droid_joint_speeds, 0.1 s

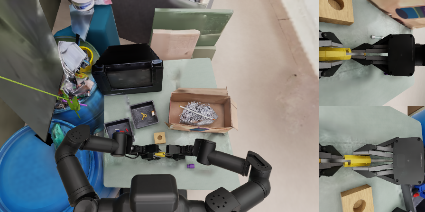R joints -54 -59 92 -120 -31 30 24, 288 -84 20, -1 59 -81, 100 1 0, 8. L joints 97 144 48 -110 58 6 0, 288 -25 22, 1 -70 -71, -100 -1 0, 29. Camera 76 -7 1314, 38 -1 -92, 2 -100 2

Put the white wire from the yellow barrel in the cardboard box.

[0.00, 0.00, 0.00, 0.00, 0.00, 0.00, 0.00, 1.00, 0.00, 0.00, 0.00, 0.00, 0.03, 0.01, -0.01, 1.00]
